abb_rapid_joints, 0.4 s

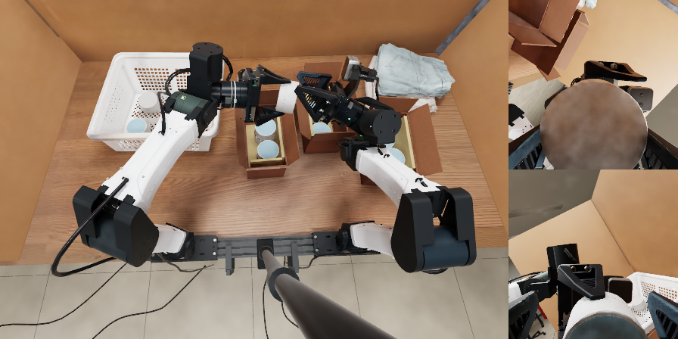R joints 5 80 38 78 -55 64, 321 -79 367, 39 86 32, 84 -19 -52, 90. L joints -22 87 74 -10 63 -98, 311 -41 333, 5 -98 -19, 50 -14 85, 72. Camera -27 33 790, 34 -1 -94, -3 -100 0
T_ROB_R: MoveAbsJ [5.1,80.1,37.8,77.9,-55.4,63.8], vmax, fine, tool0;
T_ROB_R: g_MoveTo 90.4;
T_ROB_L: MoveAbsJ [-21.9,87.1,73.6,-10.5,62.7,-98.2], vmax, fine, tool0;
T_ROB_L: g_MoveTo 72.1;

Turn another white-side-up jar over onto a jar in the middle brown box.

T_ROB_R: MoveAbsJ [8.2,81.1,32.5,80.4,-50.3,58.9], vmax, fine, tool0;
T_ROB_R: g_MoveTo 91.2;
T_ROB_L: MoveAbsJ [-21.9,86.5,73.5,-10.2,62.6,-98.2], vmax, fine, tool0;
T_ROB_L: g_MoveTo 31.6;
